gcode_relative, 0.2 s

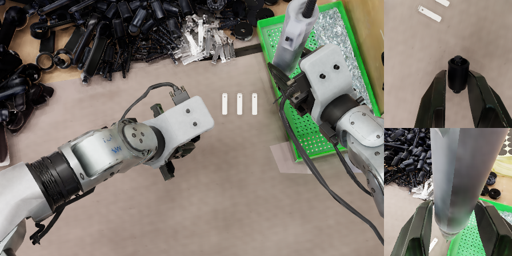R 402 -67 156, 74 56 -37, 60 -80 -3, 38. L 302 72 60, 25 -41 -88, -87 -50 -1, 19. Camera 142 8 852, 22 7 -97, 6 -100 -6

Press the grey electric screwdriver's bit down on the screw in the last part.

T1 G91 G1 X1.8 Y-2.4 Z-11.2 A0.0 B0.1 C-0.2 S0.5
T2 G91 G1 X-1.0 Y4.5 Z-4.3 A6.8 B3.9 C0.0 S0.0
